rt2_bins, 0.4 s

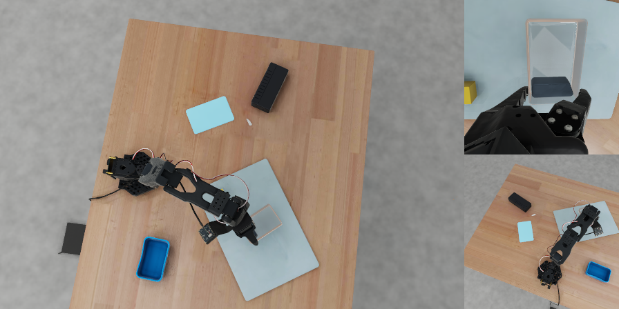R 261 -99 57, 20 -7 -98, 63 -76 18, 57. Camera 245 -215 1292, -3 22 -97, 99 13 0

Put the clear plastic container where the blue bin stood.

0 131 106 123 128 126 106 169
